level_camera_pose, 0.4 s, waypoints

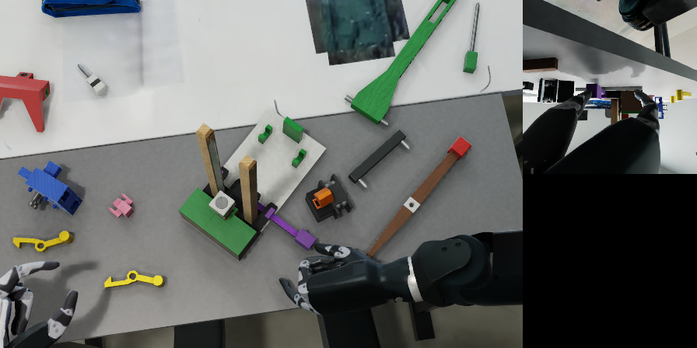R 60 991 153, -55 58 60, -74 1 -67, 58, tips 20 83 175, 23 158 190, 2 93 123, -16 98 125, -34 101 121. L -237 864 111, 83 9 56, -43 -53 73, 35, tips 12 89 170, 14 143 182, 20 94 118, 37 92 111, 53 94 119. Camera 1018, 0 96 27, 100 0 0
R515748288445558560426501433058t500500500i500500500m500500500r500500500l500500500 L441716278583509556457447573035t500500500i500500500m500500500r500500500l500500500

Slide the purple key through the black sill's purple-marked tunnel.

R515748288446559560427501432062t500501500 L441716278583509556457447573038t500501500
